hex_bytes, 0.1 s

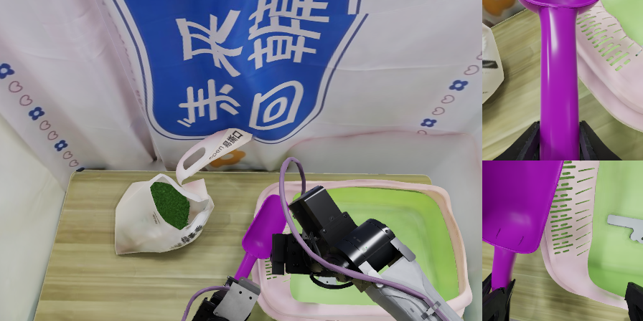R 101 713 157, -27 95 15, 96 27 1, 83. L -20 792 102, 21 66 72, 88 19 -44, 25. Camera 943, 0 89 46, 100 0 0

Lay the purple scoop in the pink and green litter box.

83978680381E85993204D800800800800800800FFF
